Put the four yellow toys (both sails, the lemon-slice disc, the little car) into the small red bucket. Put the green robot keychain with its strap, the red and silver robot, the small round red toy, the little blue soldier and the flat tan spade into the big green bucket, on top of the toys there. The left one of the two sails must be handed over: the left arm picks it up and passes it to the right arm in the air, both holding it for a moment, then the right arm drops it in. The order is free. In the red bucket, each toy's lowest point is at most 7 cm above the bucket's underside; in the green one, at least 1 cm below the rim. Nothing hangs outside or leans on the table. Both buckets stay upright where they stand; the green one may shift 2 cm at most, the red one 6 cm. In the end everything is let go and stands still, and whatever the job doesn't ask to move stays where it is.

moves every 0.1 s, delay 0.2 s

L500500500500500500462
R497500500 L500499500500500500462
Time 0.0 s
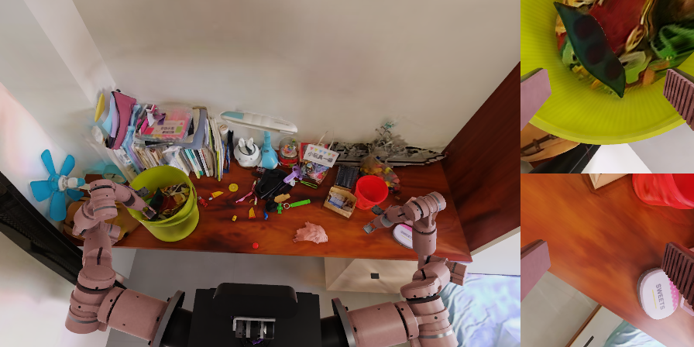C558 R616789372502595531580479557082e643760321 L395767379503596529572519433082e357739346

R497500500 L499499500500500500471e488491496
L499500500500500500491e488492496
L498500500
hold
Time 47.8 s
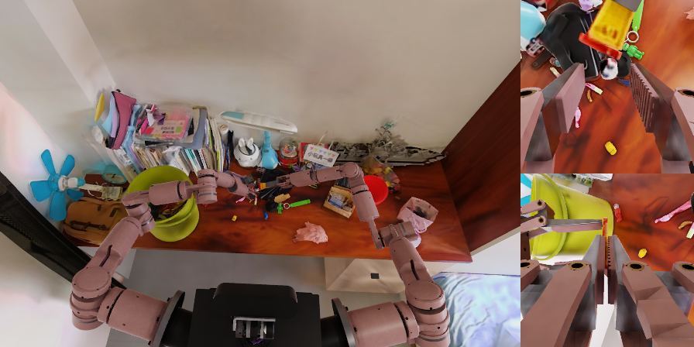C558 R509774406413549509549584521002e605751341 L498780404546584530544508411037e399727362

R509504502503498496500e504495503
R536514509508495485500e517482511
R576521520514493472500e533467517
R617519531517493462500e547454518
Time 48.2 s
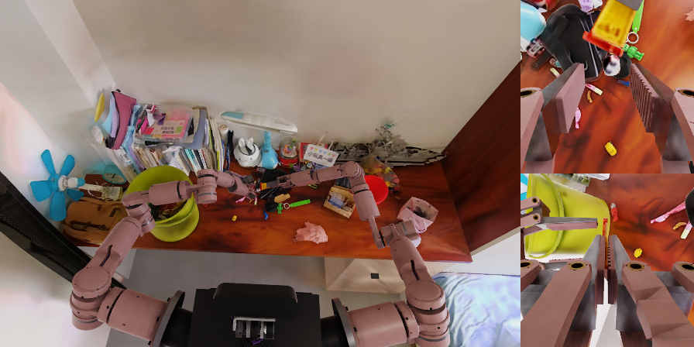C558 R513776406416553509554581525002e608748342 L498780404546584530544508411037e399727362

R649508536516496457500e554444513
R666491532512500457500e555441505
R662476521507504461500e550445497
R635470508504506470500e539456492
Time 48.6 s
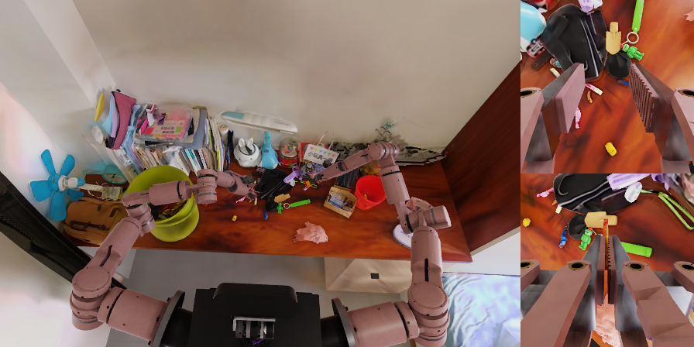C558 R566783415457589516584533542002e626730347 L498780404546584530544508411037e399727362

R584477501502505483500e525474492
R533490500500502494500e509489497
R505498500
hold
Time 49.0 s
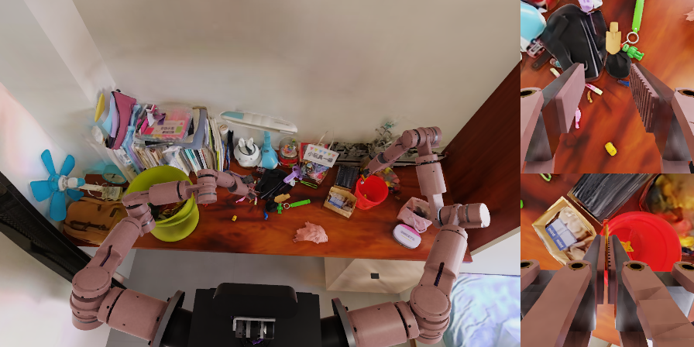C558 R613773417493598520593499537002e641714344 L498780404546584530544508411037e399727362

hold
hold
R509523502499503496500e499509500
R532575500496509488500e495528498
R549611491494511481500e493542495
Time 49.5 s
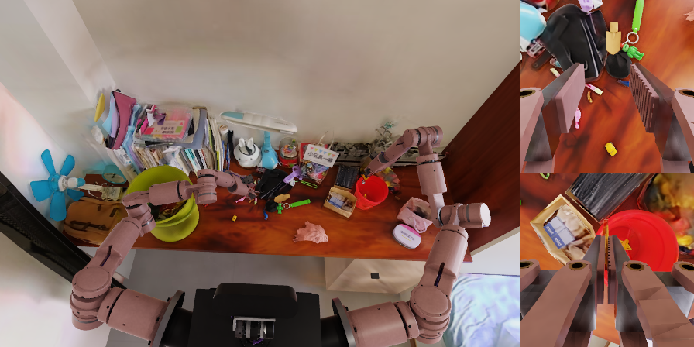C558 R614774417495598520593498537002e640716344 L498780404546584530544508411037e399727362

R542591485495507483500e494535495
R518540490497502493500e497516497
R503507498
hold
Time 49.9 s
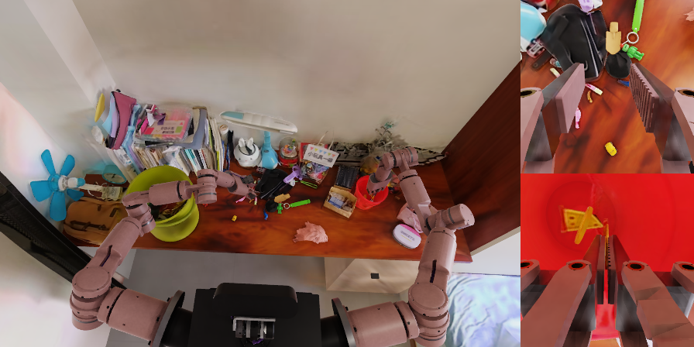C558 R630809412517598512594480527002e638727343 L498780404546584530544508411037e399727362

hold
hold
R500500500500500500532
R500500500500500500532
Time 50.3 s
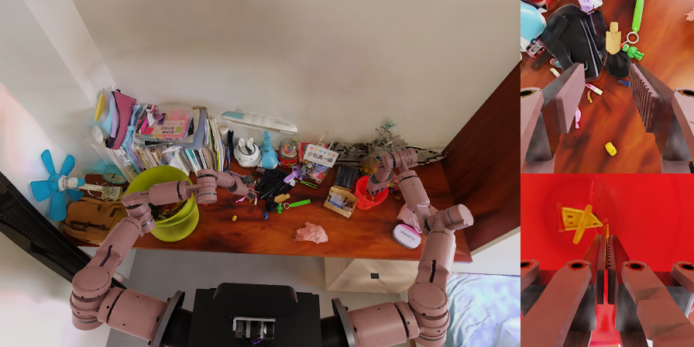C558 R630810412517598512594480527002e638728343 L498780404546584530544508411037e399727362

R500500500500500500523
R500500500500500500506
hold
hold
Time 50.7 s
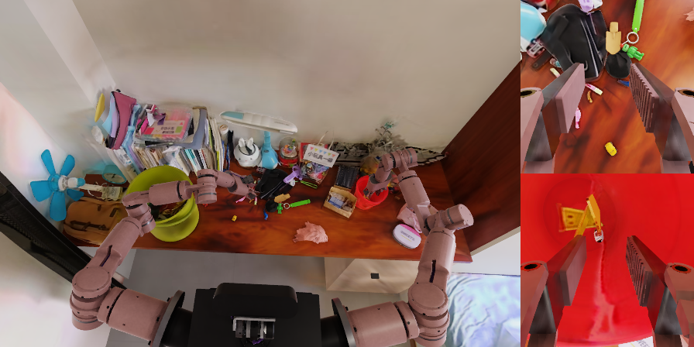C558 R630810412517598512594480527032e638728343 L498780404546584530544508411037e399727362

hold
L495510499497496502500e503502500
L480536497488486506500e510507498
L464563490479474511500e516514495
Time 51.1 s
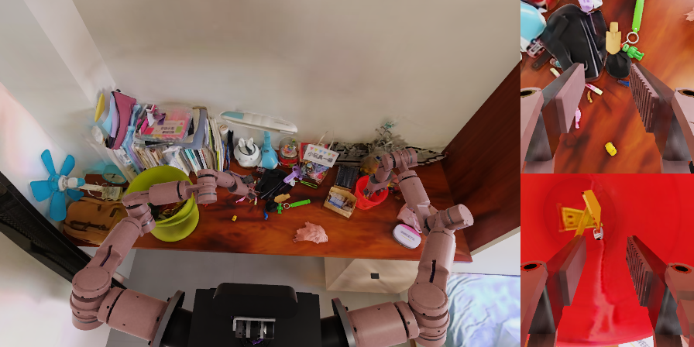C558 R630810412517598512594480527033e638728343 L498780404545584530545507411037e400728362

L453575479474467514500e521517493
L451572467475467516500e522518492
L457557464479472515500e519515492
L473534473487482510500e513509495
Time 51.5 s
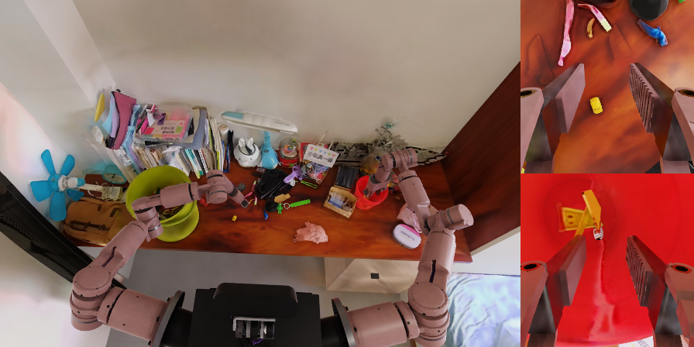C558 R630810412517598512594480527033e638728343 L484802400523596518572496431037e405732360

L490512489495493504500e506504498
L498502498
hold
hold
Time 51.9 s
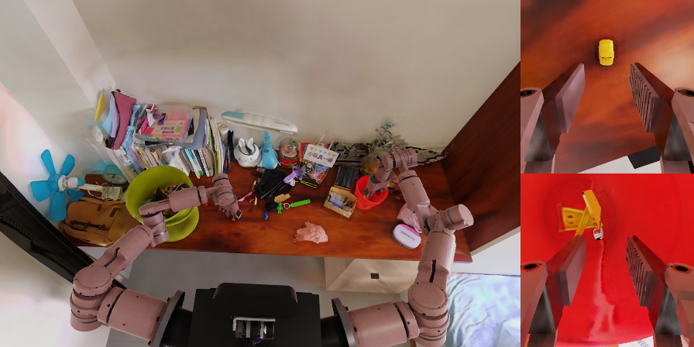C558 R630810412517598512594480527033e638728343 L471819390504600502589497455037e411737358

hold
L501511501e504503498
L503530503e508510495
L502534501e509511494
L500517499e505506496
L499504500
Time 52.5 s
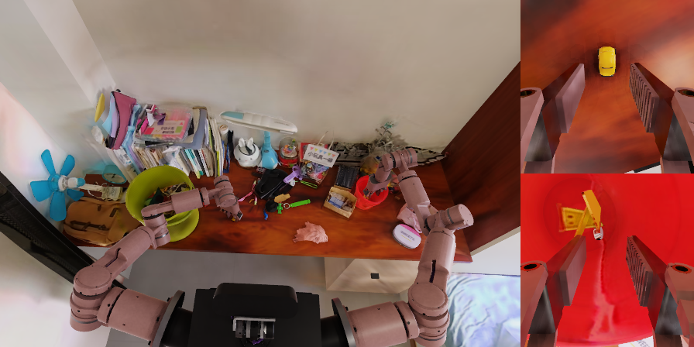C558 R630810412517598512594480527033e638728343 L471826391504600502589497455037e412739357

L500500500
hold
hold
L500500500500501500495
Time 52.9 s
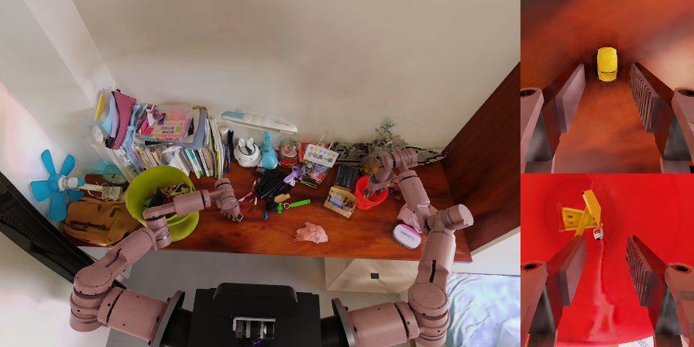C558 R630810412517598512594480527033e638728343 L471829391504600502589497455037e413740356

L500500500500501500495
L500500500500500500489
L500500500500500500489
L500500500500500500489
L500500500500500500489
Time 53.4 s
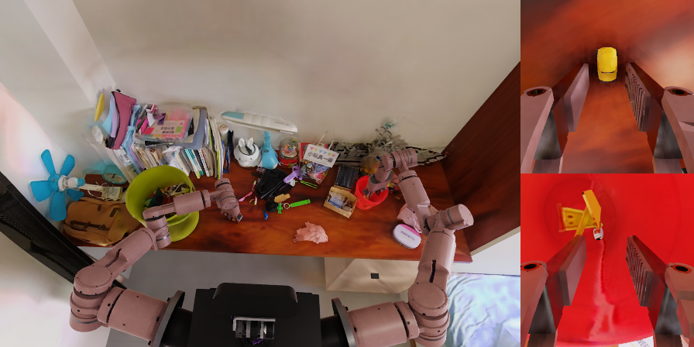C558 R630810412517598512594480527033e638728343 L471829391504600502589497454028e413740356

L500500500500500500489
L500500500500500500491
L500500500500500500492
L500500500500500500495
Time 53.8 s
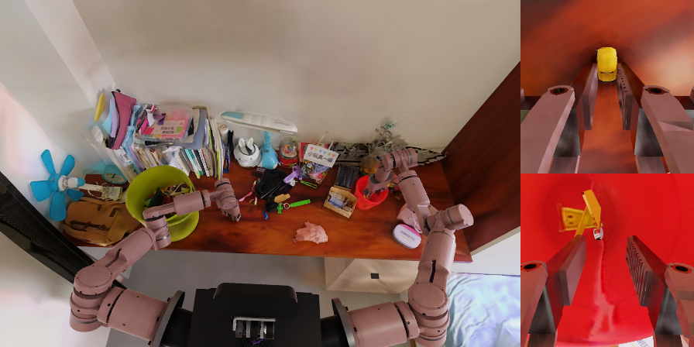C558 R630810412517598512594480527033e638728343 L471829391504600502589497454015e413740356

L500500500500500500495
L500500500500500500505
hold
hold
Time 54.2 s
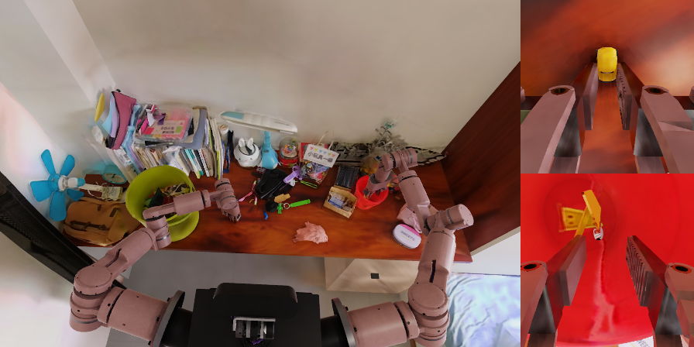C558 R630810412517598512594480527033e638728343 L471829391504600502589497454015e413740356

hold
L503497503502502499500e500499500
L513489510506507496500e497498502
L526477518511512493500e494495503
L537464522515517490500e491493505
L545453520518522488500e487492506
L550444513520525487500e484491506
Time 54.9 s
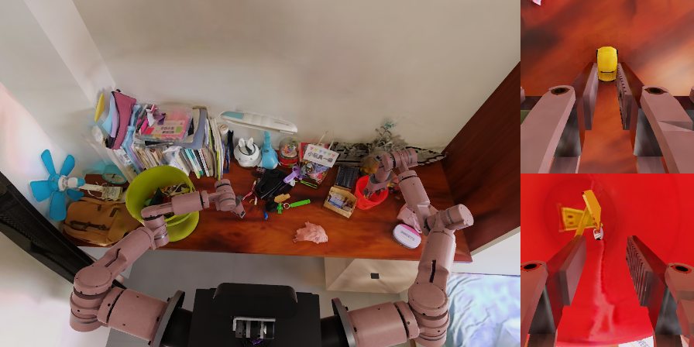C558 R630810412517598512594480527033e638728343 L480822395514598512582496443015e411739357

L551438502520526486500e483491506
L548436491520525486500e483491505
L541439483518523488500e484491504
L533447478515521490500e487492503
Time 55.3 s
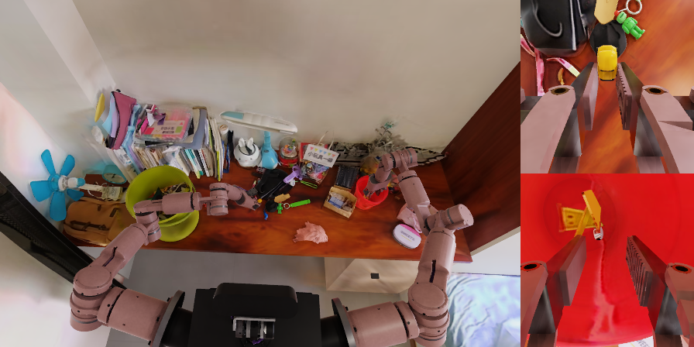C558 R630810412517598512594480527033e638728343 L502797398542586528554501416015e405735359

L524459479512516492500e490494502
L513476486507509495500e494496501
L504491494502503498500e498498501
hold
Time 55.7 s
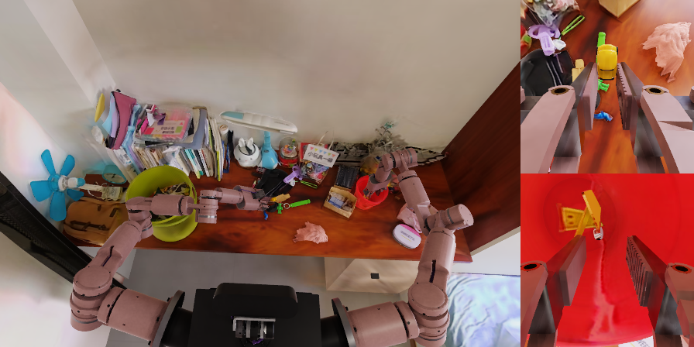C558 R630810412517598512594480527033e638728343 L514777389562572530531512406015e400733361

hold
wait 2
R488480505501503505500e498492503
R467441512501508516500e495476509
R462431514502508519500e494472509
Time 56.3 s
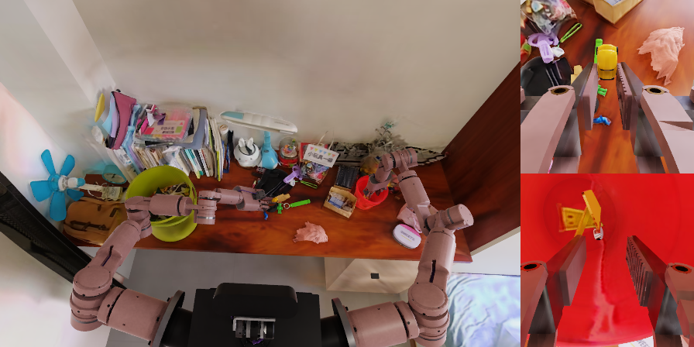C558 R629808413516598512595481526033e638727343 L515776388563572530530513405015e399732361

R480463508502503510500e498485504
R496493501
hold
hold
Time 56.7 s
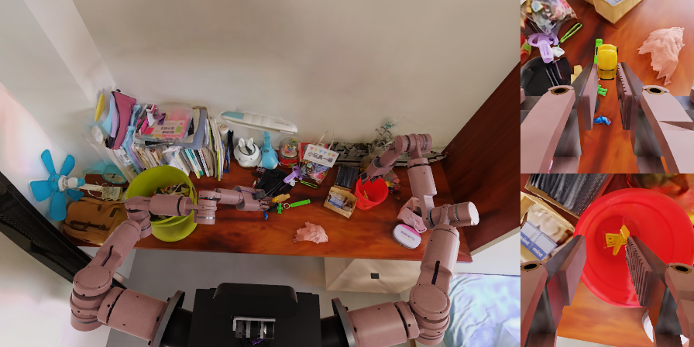C558 R618789418499599515598498519033e636720346 L515776388563572530530513405015e399732361

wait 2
R475501498499498505500e493504502
R412501488496493518500e476515506
R346492469493488534500e459528508
R396492476495492523500e473520504
R393479463492491526500e467522501
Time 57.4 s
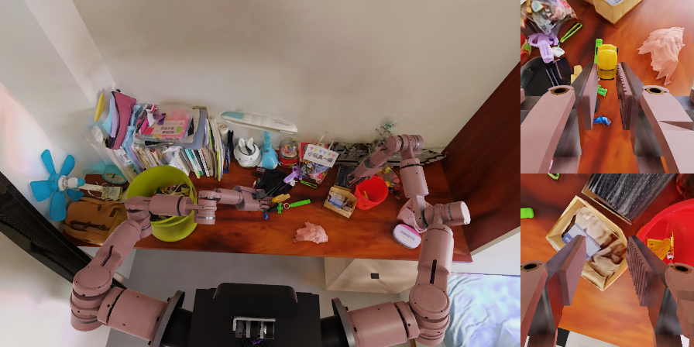C558 R602790416487598512597510522033e632722347 L515776388563572530530513405015e399732361

R355453442487488540500e453531499
R408467459491491526500e469521498
R439467466493494520500e476515496
R445464469493495519500e478515496
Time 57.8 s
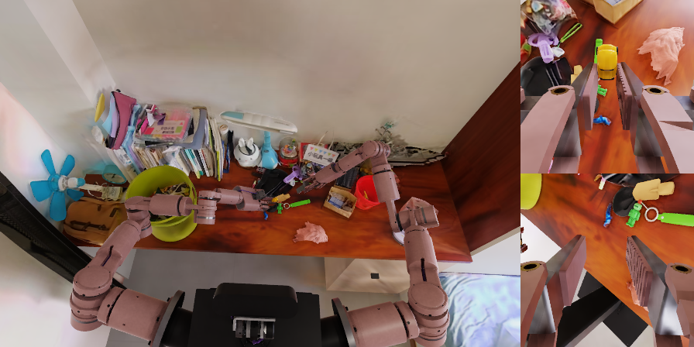C558 R541777400438578494573560533033e615734348 L515776388563572530530513405015e399732361

R472482483496497510500e487507498
R495496497
hold
hold
